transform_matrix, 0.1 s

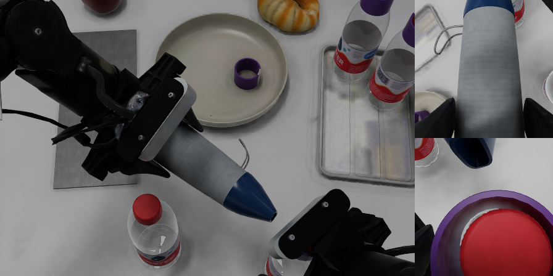R 186 -112 113, 34 42 -84, 77 -64 -1, 84. L 271 40 177, 3 -55 -84, -82 46 -33, 54. Camera 30 -34 688, 45 7 -89, 16 -99 0
right matrix: 0.537 0.771 0.341 0.186 0.647 -0.637 0.420 -0.112 0.542 -0.005 -0.841 0.113; gripper: 0.084
left matrix: -0.566 -0.824 0.028 0.271 -0.699 0.462 -0.546 0.040 0.437 -0.329 -0.837 0.177; gripper: 0.054

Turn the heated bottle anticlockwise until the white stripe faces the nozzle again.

right matrix: 0.635 0.637 0.436 0.189 0.525 -0.770 0.361 -0.113 0.566 -0.001 -0.824 0.115; gripper: 0.085
left matrix: -0.567 -0.823 0.027 0.271 -0.698 0.463 -0.545 0.040 0.436 -0.329 -0.838 0.177; gripper: 0.030
